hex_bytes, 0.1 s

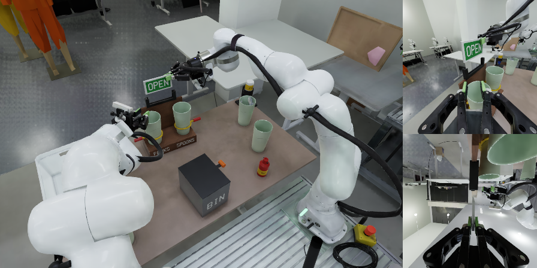R -148 623 962, -88 15 -45, 46 3 -89, 7. L -251 719 827, 41 14 90, 91 -1 -41, 34. Camera 982, 1 72 70, 100 -1 0

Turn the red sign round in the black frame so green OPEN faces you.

8268028097F980A827FF37E47F580282680280696B
